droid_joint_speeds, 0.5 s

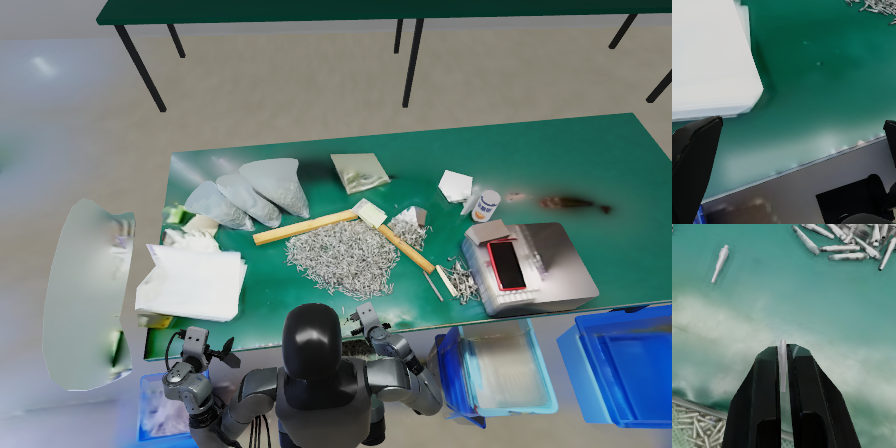R joints -2 -32 10 -44 49 66 -19, 215 -123 27, 61 24 -75, 34 -94 -2, 3. L joints 15 39 77 -50 -14 79 -85, 153 286 183, 76 -29 -58, -32 -95 5, 82. Camera -132 -34 1167, 53 -2 -85, -6 -100 -2

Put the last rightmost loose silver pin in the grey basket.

[0.91, -0.17, 0.43, -0.14, -0.68, -0.85, 0.09, 1.00, 0.00, 0.00, 0.00, 0.00, 0.00, 0.00, 0.00, 0.00]
